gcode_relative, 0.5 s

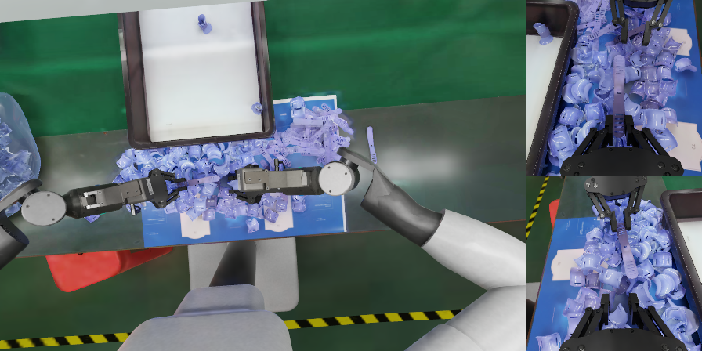R 290 -38 123, 1 84 -55, 100 -2 -2, 23. L 300 86 117, 9 -76 -64, -99 -11 -2, 14. Camera 305 -104 774, 0 -1 -100, -8 -100 1

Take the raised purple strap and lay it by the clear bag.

T1 G91 G1 X-37.3 Y-42.2 Z-30.1 A-28.8 B3.4 C-12.2 S15.9
T2 G91 G1 X4.7 Y100.6 Z-21.1 A-0.1 B0.4 C30.8 S6.3
